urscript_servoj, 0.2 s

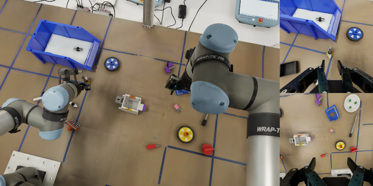R joints 89 -87 88 -84 -89 3, 483 -238 325, -14 1 -99, -7 -100 0, 87. L joints -97 -97 -133 -13 102 -18, 500 232 129, 47 14 -87, 25 -97 -2, 39. Camera 256 -122 972, 30 7 -95, 22 -98 0
servoj([1.5592, -1.5125, 1.5397, -1.4719, -1.5553, 0.0597]) # right
rq_move(1) # right
servoj([-1.6940, -1.6902, -2.3200, -0.2197, 1.7811, -0.3107]) # left
rq_move(143) # left

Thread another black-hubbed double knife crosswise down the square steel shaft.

servoj([-1.7104, -1.7008, -2.3171, -0.2654, 1.8147, -0.4440]) # left
